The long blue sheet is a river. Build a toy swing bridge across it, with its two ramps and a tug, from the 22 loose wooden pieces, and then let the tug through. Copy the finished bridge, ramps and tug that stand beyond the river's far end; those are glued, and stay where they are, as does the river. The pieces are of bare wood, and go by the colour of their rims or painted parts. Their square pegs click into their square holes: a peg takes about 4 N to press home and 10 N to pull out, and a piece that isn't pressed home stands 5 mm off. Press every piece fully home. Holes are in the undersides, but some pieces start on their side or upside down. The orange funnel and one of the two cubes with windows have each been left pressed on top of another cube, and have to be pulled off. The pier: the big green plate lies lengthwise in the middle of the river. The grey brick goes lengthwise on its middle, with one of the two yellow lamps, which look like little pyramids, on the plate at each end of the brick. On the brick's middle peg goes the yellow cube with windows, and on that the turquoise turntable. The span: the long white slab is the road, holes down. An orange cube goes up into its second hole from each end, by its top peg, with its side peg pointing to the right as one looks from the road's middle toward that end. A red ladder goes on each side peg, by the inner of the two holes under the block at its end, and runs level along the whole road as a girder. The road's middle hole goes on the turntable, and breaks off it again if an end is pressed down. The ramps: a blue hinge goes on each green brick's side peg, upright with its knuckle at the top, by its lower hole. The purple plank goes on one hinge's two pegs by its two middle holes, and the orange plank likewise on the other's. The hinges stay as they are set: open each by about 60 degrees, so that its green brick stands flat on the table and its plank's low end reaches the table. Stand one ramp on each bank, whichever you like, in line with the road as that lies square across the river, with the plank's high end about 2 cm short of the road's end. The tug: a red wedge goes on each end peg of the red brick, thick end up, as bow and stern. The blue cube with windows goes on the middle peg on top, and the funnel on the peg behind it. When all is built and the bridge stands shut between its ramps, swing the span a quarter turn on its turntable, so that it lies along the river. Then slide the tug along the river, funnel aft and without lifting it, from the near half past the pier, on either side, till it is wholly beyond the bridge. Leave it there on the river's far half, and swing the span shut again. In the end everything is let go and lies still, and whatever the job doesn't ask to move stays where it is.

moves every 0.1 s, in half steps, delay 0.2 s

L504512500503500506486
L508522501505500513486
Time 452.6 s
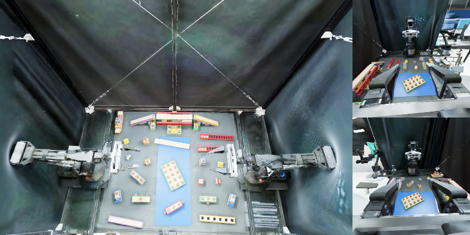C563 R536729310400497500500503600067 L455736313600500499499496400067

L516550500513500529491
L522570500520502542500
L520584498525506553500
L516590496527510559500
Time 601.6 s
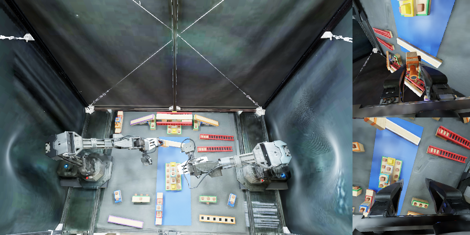C563 R518769315492595530593497536053 L481780347573565520433574502031

R456474496487444529500 L510428417480514436490
R454468498493444533500 L498422415478516436490
R454460502498446538500 L485420422478516440490
R453452506504448541500 L477424427477516446490
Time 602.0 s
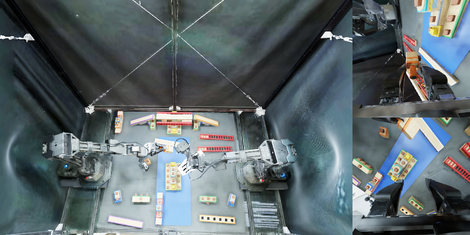C563 R510765314468594514572514568053 L484769336594534509466594497031

R455444512510452543500 L474438439478514458490
R456440516514456546500 L473448447481512464490
R462436522518464544500 L475466463486510477490
R465438525522470542500 L481480472489508485490
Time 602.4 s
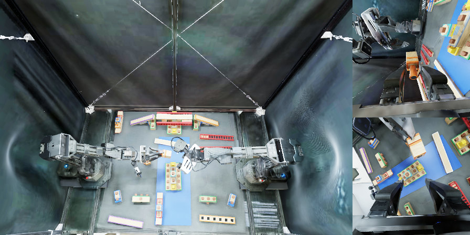C563 R501755316443582505541522588053 L481757326600507500493599488031

R462462522519478534500 L486492481493506493490
R456484518514486525500 L491498487494504495490
R463504513507494515500 L493502489
R471518505501498506500 L493504489
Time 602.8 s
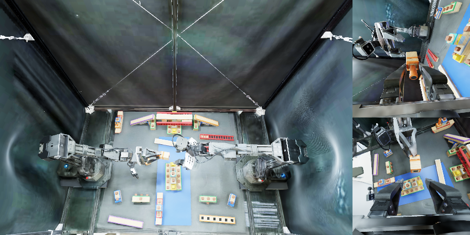C563 R495747320426568505521517596053 L480754324600500498500599485031

R484512500 L493508491
R492506501 L493508489
R494500499 L495506493
R496500502 L496504496
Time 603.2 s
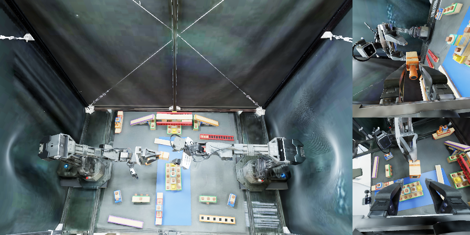C563 R492749320425566504520516597053 L479754323600499497500599484031

R496500502
R496500502
hold
hold
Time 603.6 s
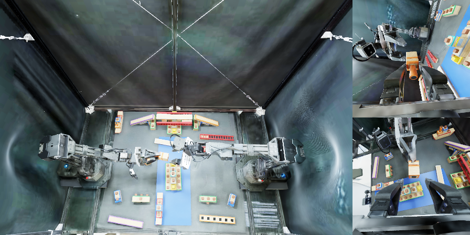C563 R492749320425566504520516597053 L479754323600499497500599484031

hold
hold
R490510501
R482516502
R468526503500502498500
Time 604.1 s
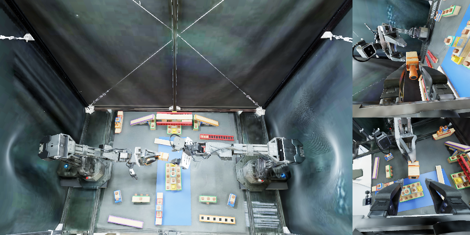C563 R491750321425566504520517597053 L479754323600499496500599484031

R458526502
R462518500
R470508497500500502500
R480498496
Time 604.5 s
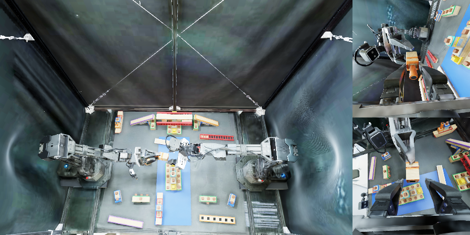C563 R486756322426567505521516596053 L479754323600499496500599484031

R489490493
R493488493
R495488493
R493486491
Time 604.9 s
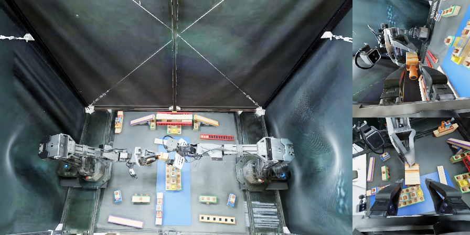C563 R484757322427568505522516596053 L479754323600499496500599484031

R495486493
R496492496
R499494494
R498496496
R498496498
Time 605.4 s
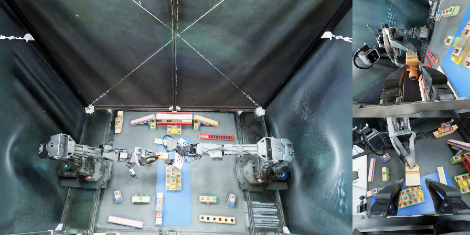C563 R484756322426567505522517596053 L479754323600499496500599484031

R498496500
R500498500
hold
hold
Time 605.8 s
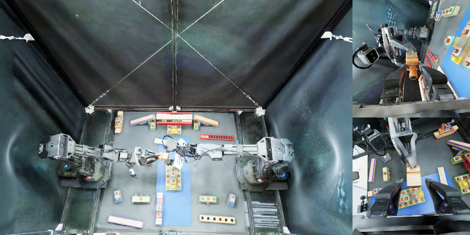C563 R483756321426567505522517596053 L479754323600499496500599484031

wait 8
R502500500500500500460
R500500500498500500460
R500500500498500500461
R502498502500500500470
R502500502500500500470
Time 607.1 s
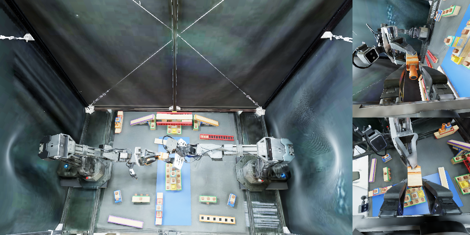C563 R483756321426567505522518596031 L479754323600499496500599483031

R500500502502500500470
hold
hold
hold
hold
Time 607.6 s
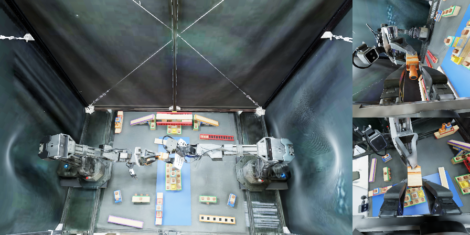C563 R483756321426567505521517596031 L479754323600499496500599483031

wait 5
R508504497498500498490 L498502504500498502490
R515510495498498496490 L495504510500496502490
R517512494 L495502512500494502490
R519512492499498494490 L493504515498494502490
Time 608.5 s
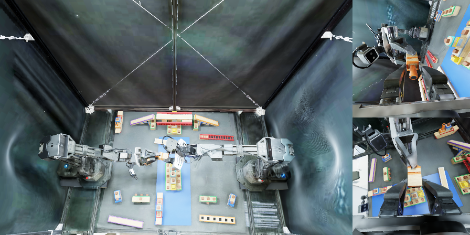C563 R484756321426567505521517596031 L479754323600500496500599483031

R519514490499498492490 L492504519498492502490
R521516488499498492490 L490506521498492502490
R517510488 L488502521498492500490
R517508490 L484498521
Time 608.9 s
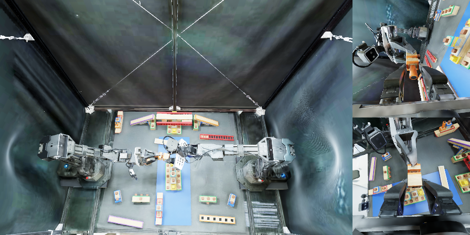C563 R485756321427568504521517596031 L478755323600501498499598483031

R515508487 L482496516
R515510487 L483494512
R513512487 L487496509
R509514489 L491494507
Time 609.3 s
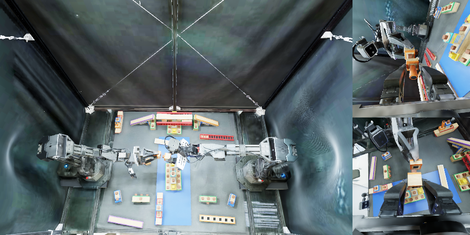C563 R487755321427568504522517596031 L476756325600501500499598483031

R507516491 L495494506
R507516491 L497496506
R507516491 L497496508
R507514491 L497496506
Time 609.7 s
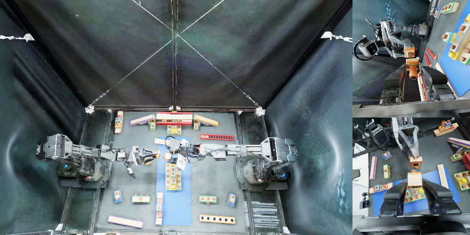C563 R487755320427568504522517596031 L475756325600501500499598483031

R505510492 L497496506
R502508496 L498498504
R502506498
R502504500
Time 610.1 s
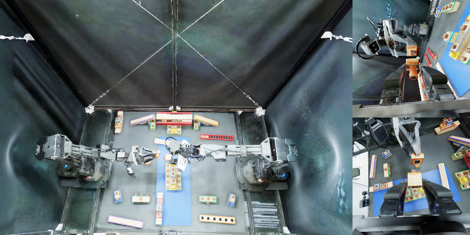C563 R488756319428569504521517596031 L475755326600500500500598482031

hold
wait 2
L497500494502504504490
L491500489501506508490
L496512476502508518490
